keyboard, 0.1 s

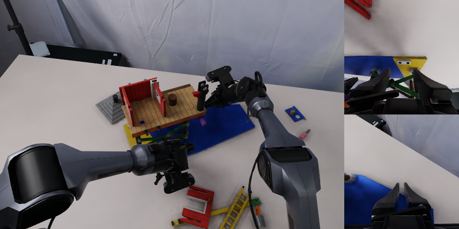R 148 699 610, -29 79 54, 88 0 48, 11. L -31 678 370, -15 87 48, -94 2 -34, 58. Camera 734, 0 79 61, 100 0 0

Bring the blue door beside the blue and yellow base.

L> f1
